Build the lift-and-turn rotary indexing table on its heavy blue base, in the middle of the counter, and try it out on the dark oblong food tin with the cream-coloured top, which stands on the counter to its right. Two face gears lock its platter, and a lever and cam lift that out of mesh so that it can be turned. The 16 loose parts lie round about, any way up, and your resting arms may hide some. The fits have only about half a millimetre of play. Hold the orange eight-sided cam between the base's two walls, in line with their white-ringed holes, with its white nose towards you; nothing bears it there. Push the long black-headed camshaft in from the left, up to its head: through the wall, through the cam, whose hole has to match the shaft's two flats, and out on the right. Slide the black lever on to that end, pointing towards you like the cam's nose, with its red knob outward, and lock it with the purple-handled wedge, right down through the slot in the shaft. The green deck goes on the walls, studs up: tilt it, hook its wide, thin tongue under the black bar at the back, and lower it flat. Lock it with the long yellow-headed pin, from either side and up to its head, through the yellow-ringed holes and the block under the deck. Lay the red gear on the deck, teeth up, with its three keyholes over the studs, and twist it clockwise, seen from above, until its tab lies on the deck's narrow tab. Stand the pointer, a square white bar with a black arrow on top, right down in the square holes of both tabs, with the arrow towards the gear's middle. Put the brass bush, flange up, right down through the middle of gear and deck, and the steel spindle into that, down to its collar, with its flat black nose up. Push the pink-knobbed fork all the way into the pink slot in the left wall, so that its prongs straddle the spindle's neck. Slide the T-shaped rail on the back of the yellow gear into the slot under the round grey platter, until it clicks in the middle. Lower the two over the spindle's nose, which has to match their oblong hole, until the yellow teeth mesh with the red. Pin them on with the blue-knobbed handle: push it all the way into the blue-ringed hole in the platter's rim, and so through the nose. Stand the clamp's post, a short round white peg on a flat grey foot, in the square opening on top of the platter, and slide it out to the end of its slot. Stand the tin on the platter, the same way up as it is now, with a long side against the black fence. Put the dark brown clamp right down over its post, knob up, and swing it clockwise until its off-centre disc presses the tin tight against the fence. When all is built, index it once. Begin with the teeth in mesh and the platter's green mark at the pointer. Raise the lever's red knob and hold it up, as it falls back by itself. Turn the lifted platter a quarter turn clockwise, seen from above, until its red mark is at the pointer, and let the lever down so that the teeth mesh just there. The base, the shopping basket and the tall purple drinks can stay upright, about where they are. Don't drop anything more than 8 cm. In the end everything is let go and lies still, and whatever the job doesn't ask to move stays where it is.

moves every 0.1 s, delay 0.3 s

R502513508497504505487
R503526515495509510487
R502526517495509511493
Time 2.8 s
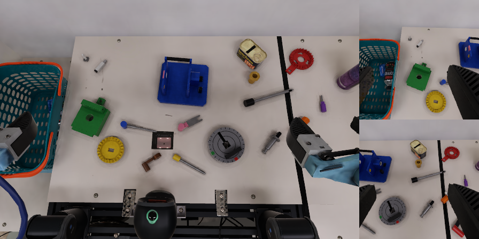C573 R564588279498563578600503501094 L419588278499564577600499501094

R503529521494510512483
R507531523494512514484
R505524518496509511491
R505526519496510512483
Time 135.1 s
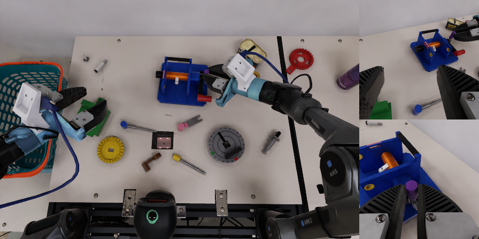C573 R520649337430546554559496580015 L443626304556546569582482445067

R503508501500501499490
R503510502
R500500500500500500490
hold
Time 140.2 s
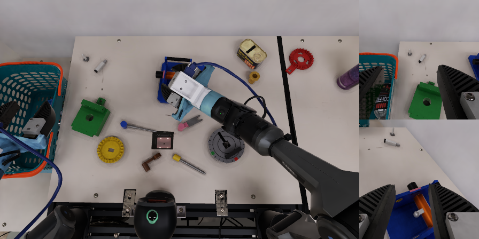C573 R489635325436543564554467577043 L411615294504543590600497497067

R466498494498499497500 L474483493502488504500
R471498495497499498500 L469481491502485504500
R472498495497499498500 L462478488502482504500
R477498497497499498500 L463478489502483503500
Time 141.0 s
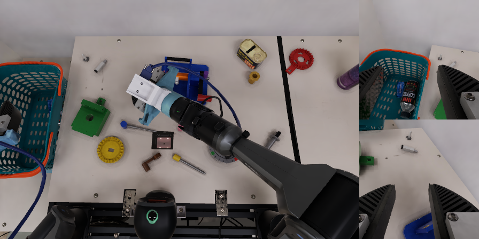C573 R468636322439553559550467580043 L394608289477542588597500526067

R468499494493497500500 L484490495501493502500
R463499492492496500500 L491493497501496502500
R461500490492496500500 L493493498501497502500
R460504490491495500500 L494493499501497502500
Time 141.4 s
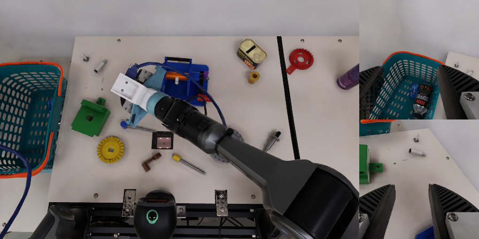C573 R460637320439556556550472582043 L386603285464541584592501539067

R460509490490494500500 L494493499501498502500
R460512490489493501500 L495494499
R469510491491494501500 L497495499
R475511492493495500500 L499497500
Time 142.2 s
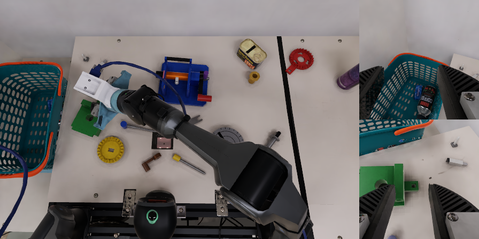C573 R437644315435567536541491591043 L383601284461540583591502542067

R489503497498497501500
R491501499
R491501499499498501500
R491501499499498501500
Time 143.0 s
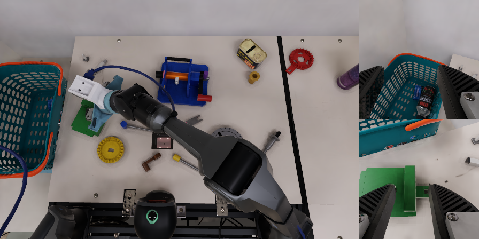C573 R431652314434570527537499593043 L384601285461540583591501541067

R498494502
R498494502
R498494502
R499496502
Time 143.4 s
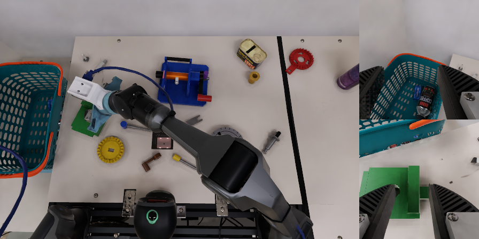C573 R430653313433570525535501594043 L384601285461540583591501541067

R500497501
hold
hold
R494505504500501500500
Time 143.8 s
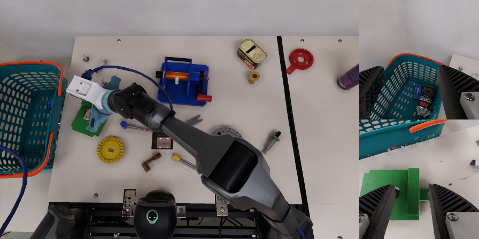C573 R429652313433570525535500594043 L384601285461540583591501541067

R489510507500502500500
R488513509
R492513505
R493512502
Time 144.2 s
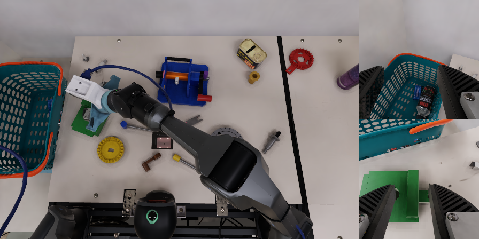C573 R428652314432569525535500594043 L384601285461540583591501541067

R493509501
R492508501
R493508501
R493509500
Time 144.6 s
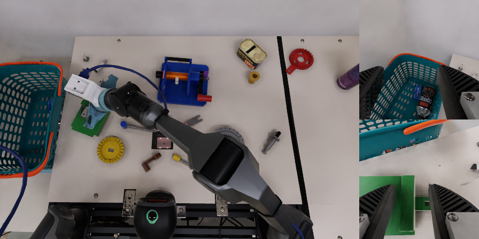C573 R425656316433569526536500593043 L384601285461540583591501541067

R494509500
R495506499
R496503497
R498501497
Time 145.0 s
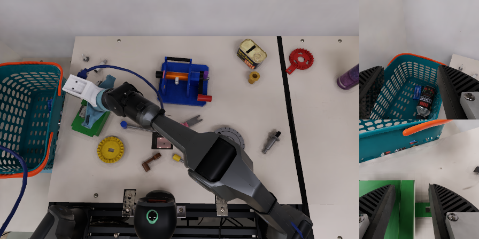C573 R423657317433569526536500593043 L384601285461540583591501541067

R499501498
R499502498
hold
hold
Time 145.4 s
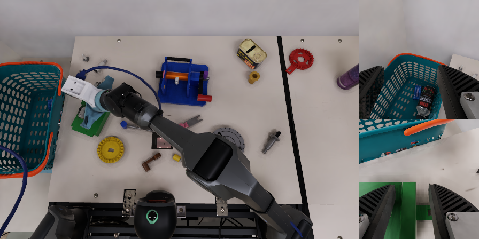C573 R422658317433569526536500593043 L384601285461540583591501541067

hold
R500501500500500500460
R500501500499500501460
R500500500500500501471
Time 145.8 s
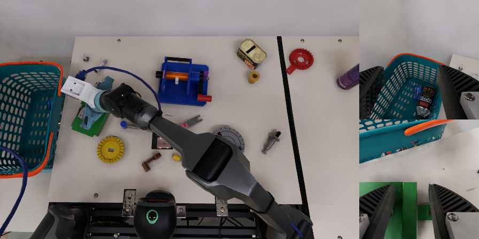C573 R422659317433569526536500593043 L384601285461540583591501541067

R501500501500500500482
R501500501500500500482
R501501501500500500482
hold
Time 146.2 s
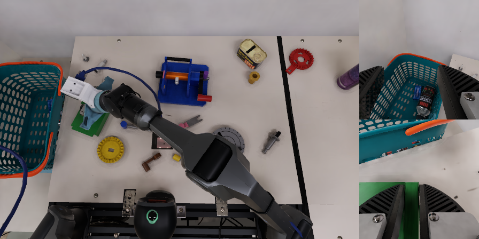C573 R422659316433569526536500593018 L384601285461540583591501541067

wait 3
R506490502498503500490
R513480504496506501490
R518478499489510502490
R520476496485513505490
R518474495483515507490
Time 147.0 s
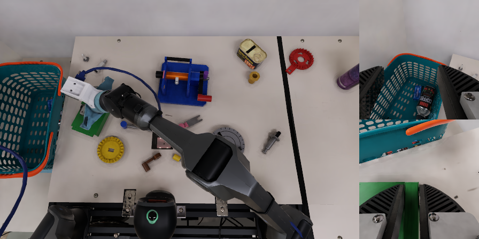C573 R422659316433570526537501593018 L384601285461540583591501541067

R515473493483515508490
R513473493483515508490
R514474492483515508490
R516474493482516508490
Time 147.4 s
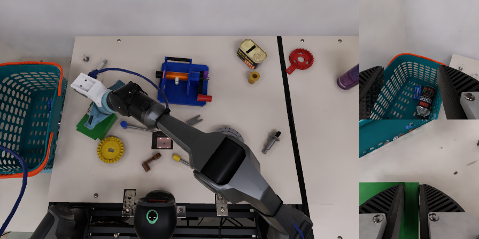C573 R430659314437574522548515586018 L384601285461540583591501541067

R517473494482517508490
R518472495482518508490
R518472494482518508490
R518473494482518508490
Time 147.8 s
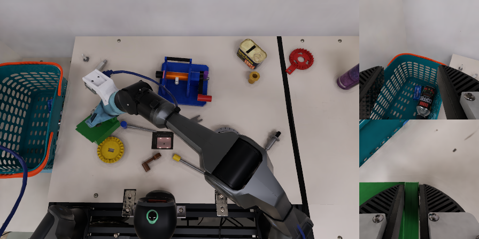C573 R436657311437576518558531575018 L384601285461540583591501541067

R517474493482518508490
R518475493482519508490
R518476493482519508490
R518476493482518508490
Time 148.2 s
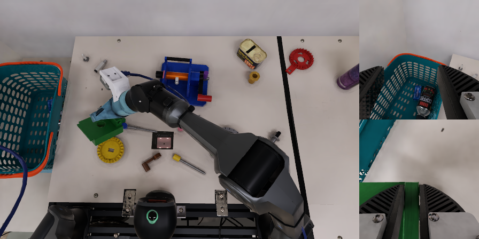C573 R444654308437576514570549552018 L384601285461540583591501541067

R517476493482518508490
R517476493483518508490
R517476493483518508490
R517476492482518508490
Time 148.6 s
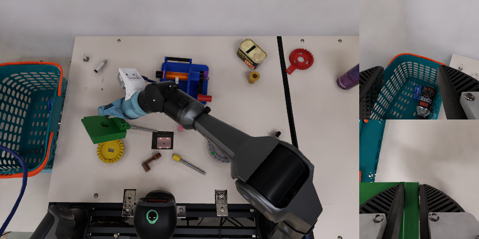C573 R452652305436576512576560526018 L384601285461540583591501541067

R517476493482519508490
R518477493482519508490
R518478492482518508490
R515479493485516508490 L515501500503502498500
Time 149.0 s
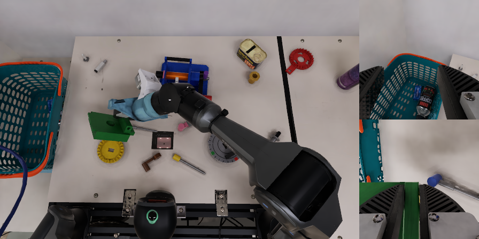C573 R458650302435575510576565503018 L384601285461540583591501541067

R512480494487514507490 L530502499506503497500
R510481494489512506490 L542504498508505495500
R506482497492509506490 L535503497507504496500
R506482497492509506490 L533503496506504496493
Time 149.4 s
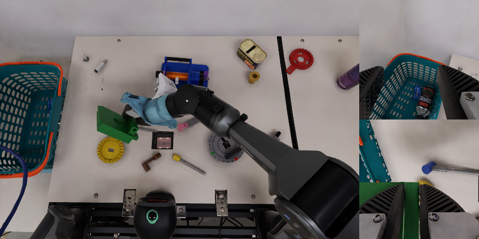C573 R466648299433573510569567473018 L385602285463540584591500541067

R507482496491510506490 L535504495507505496493
R509482495489511506490 L540506495507506495500
R507483496492509506490 L528505494506506496500
R502484498495505505490 L514504496503503498500
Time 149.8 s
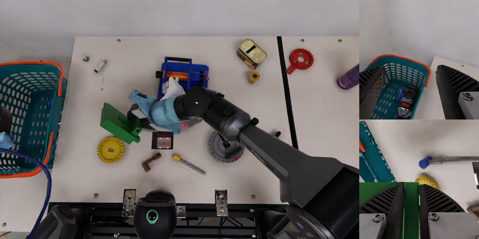C573 R470647297432572510563566459018 L399602285471534590594492533063

R499485499498502504490 L505502498
R497486500499501503490 L502502498
R497486500 L501502498
R497486500 L500502498
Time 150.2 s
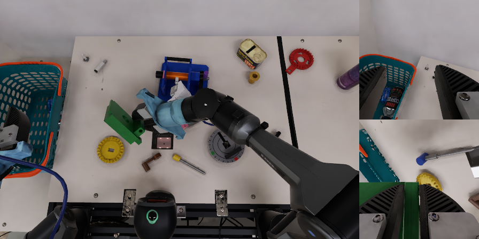C573 R473646295431571510558564449018 L407603284478530593596487526060

R497486500 L499502498
R497488501 L499501498
R498490501 L498501499
R499494501
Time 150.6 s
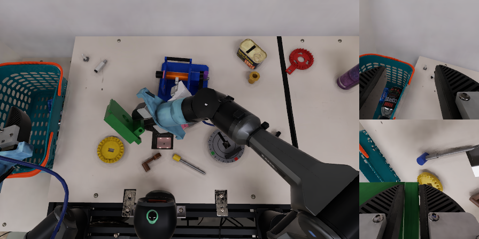C573 R473645295430571511557564448018 L407603284479530593596486526060

R499497501
hold
hold
hold
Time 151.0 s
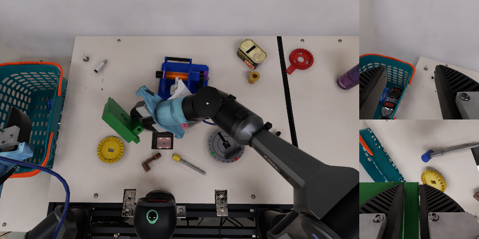C573 R472643295429570511556565448018 L407603283478529593596487526060

R503500499498502501490
R511495499494507503490
R522488497488515505490
R534483493481523509490
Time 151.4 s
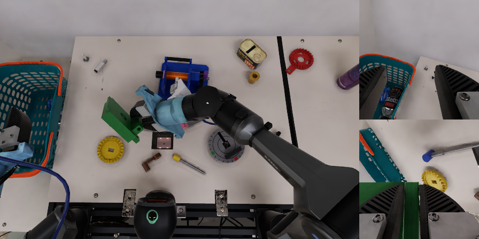C573 R472642296429569511555565448018 L407603283478529593596487526060

R542480489475530513490
R548479484470534516490
R550480481467537520490
R549483477465538523490
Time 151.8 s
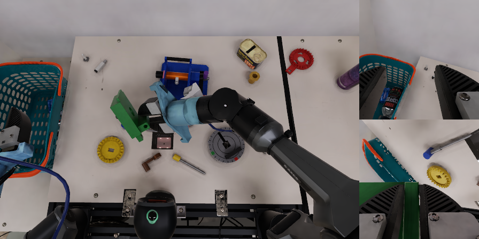C573 R480637294426566516539561431018 L407603283478529593596487526060

R546487475465538525490
R542492475466536526490
R537497475468533526490
R531501478472529526490
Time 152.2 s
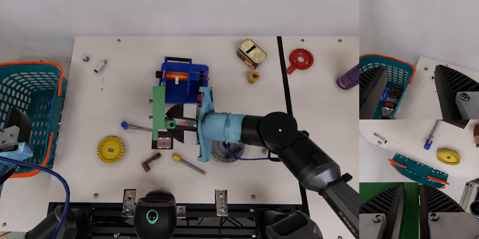C573 R496630287422555528491535407018 L407603283478529593596487526060

R524504480476525523490
R517505484482518519490
R510505489488511513490
R505505494493505507490
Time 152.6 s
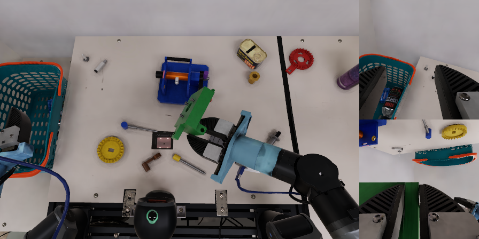C573 R507627278421544543450496413018 L407603283478529593596487526060

R500504496496501503490
R498504496
R498504496
R498504496
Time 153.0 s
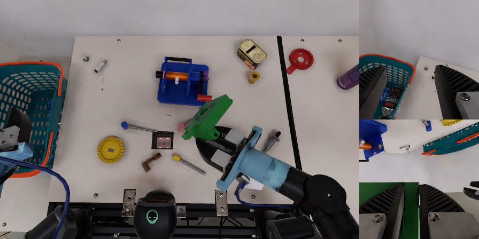C573 R511627276422539550440479423018 L407603283478529593596487526060

R498504496
R498504496
R499503497
R499502499
hold
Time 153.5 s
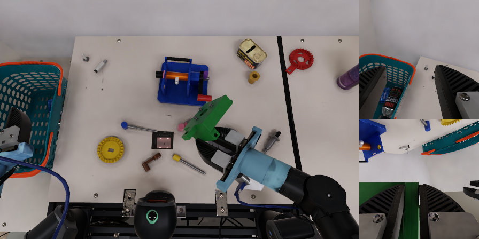C573 R510627275422538550440478423018 L407603283478529593596487526060

hold
L503500501500501499500
L510501505499505495500
L521502511498511490500
L535503518496517484500
L550502522495523478500
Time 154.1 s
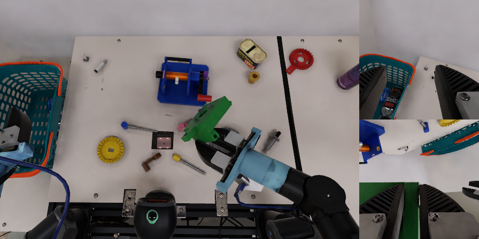C573 R510627275422539549441477423018 L407603283479529593596487526060

L563501522492527474500
L574502519488530472500
L583502514484533470500
L590503506481534470500
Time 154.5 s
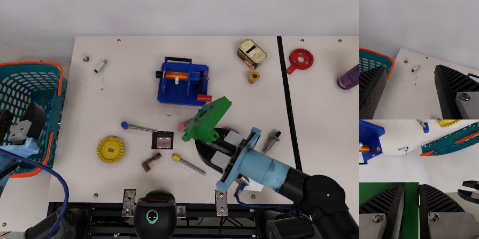C573 R510628275422539549441477423018 L416605288496534594596475513060

L594503497478534471500
L596502488476534474500
L593502479474533477500
L588502471473531480500
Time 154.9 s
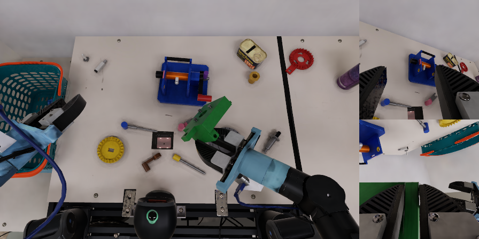C573 R510628275422539549441477423018 L444608293545544577581443486060

L580501466473528484500
L570501464475525487500
L557499465479521490500
L544498469483517492500
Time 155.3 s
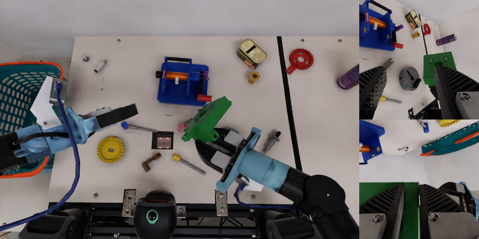C573 R510628275422539549441477423018 L473611288578548541558421482060

L529497478489512495500
L516496488494507496500
L508495494497504497500
L505494496498503498500
